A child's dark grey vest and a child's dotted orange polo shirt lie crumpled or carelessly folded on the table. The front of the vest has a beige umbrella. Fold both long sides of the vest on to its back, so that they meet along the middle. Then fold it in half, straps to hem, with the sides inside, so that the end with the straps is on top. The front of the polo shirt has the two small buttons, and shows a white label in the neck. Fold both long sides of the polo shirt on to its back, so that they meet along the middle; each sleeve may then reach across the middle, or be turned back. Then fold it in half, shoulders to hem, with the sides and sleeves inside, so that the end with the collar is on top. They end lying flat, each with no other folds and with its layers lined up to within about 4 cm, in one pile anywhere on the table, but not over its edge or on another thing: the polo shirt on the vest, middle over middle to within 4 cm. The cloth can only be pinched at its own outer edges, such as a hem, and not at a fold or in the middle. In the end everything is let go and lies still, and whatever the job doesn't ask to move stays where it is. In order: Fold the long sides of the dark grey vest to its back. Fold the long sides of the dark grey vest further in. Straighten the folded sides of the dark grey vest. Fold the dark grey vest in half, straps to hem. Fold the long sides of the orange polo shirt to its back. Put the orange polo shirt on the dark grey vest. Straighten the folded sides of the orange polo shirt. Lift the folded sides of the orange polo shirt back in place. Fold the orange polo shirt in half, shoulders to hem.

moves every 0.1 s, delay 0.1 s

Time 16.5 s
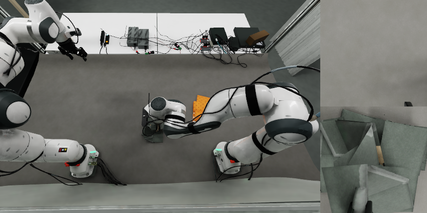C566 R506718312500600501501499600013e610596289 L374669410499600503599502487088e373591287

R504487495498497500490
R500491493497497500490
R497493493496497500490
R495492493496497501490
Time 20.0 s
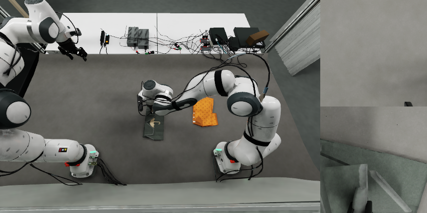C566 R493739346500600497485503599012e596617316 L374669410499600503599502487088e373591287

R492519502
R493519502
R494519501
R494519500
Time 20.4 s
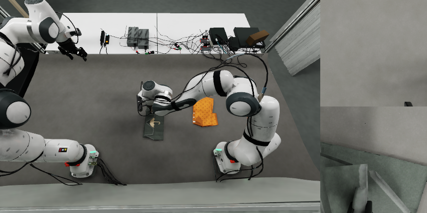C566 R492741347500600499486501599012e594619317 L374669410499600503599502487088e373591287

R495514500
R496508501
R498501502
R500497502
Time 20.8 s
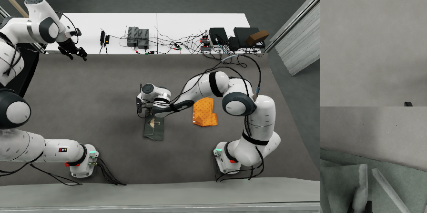C566 R491745346500600499486501599012e593622318 L374669410499600503599502487088e373591287

R501495501
R503496500
R503497499
R504497498
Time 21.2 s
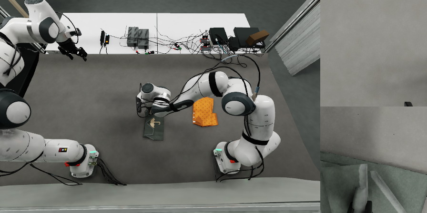C566 R490745347500600499486501599012e592622318 L374669410499600503599502487088e373591287

R504497498
R504497498
R504497498
R504497498
R504497499 L507505494500502500460
R504498499 L515510488500503500460
R504499498 L533522473500508500460
R504500498 L548531460500512500460
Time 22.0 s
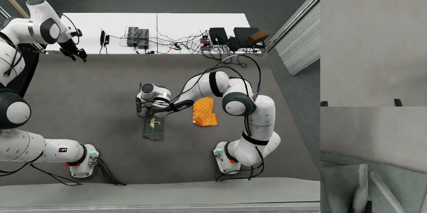C566 R490744347500600500486500599012e593621318 L377672408499600502599502485053e373591286

R503500499 L559537447501516500476
L562539438501520500484
L562539434501522500500
L560539434501524499500
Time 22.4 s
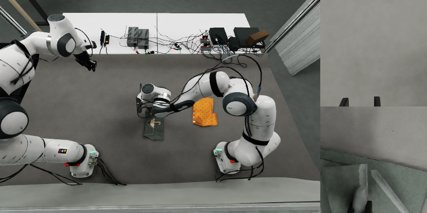C566 R491744346500600500485500599012e593621318 L393683397498600501595502470029e375590280

L559539435502526499500
L560540437501527498500
L560540436501528498500
L559539436501528498500
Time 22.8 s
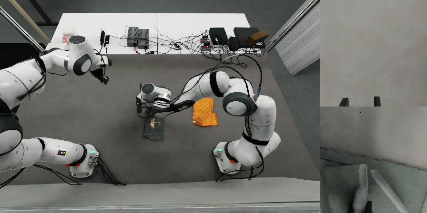C566 R491744346500600500486500599012e593621318 L412696380497600501584503446029e377589272

L556536433501529498500
L553534430500529497500
L548530426500529497500
L543527422500529498500
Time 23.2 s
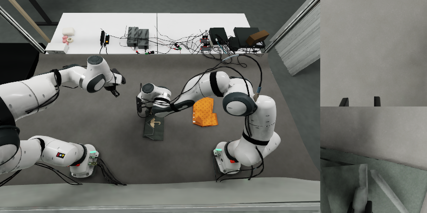C566 R491744347500600500486500599012e593621318 L430709361498600500565501424029e378589267

L539523419501528498500
L536521417501527498500
L534520416501526498500
L532520416501525498500
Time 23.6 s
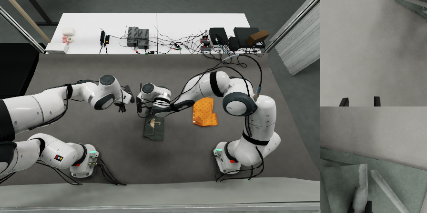C566 R491744347500600500486500599012e593621318 L444718338498600499541500409029e378589262

L533520418501523498500
L534521420501521498500
L542525429501518498500
L550530437501515498500
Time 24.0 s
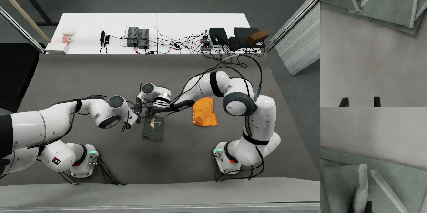C566 R491744347500600500486500599012e593621318 L455725313498600500517500401029e378589258

L562537455500509498500
L572544470498504499500
L573544487497501499500
L572543498495499499500
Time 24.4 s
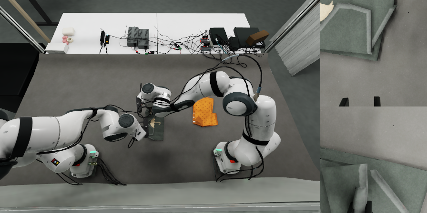C566 R491744347500600500486500599012e593621318 L470733299500600505506505400029e386590264

L558537504494499499500
L544529507496498500500
L527517507
L515507505
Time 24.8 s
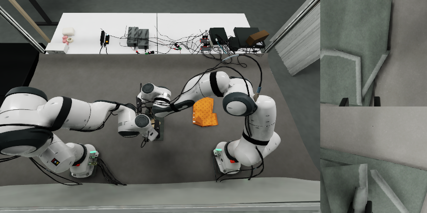C566 R491744347500600500486500599012e593621318 L486743299500600499506499400029e401596283

L507500502
L503497502
L501497502
L500497502
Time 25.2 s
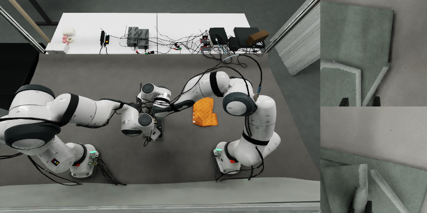C566 R491744347500600500486500599012e593621318 L489745299500600498507498400029e403598287

L499497502
L498498503
L497498503
L497498502
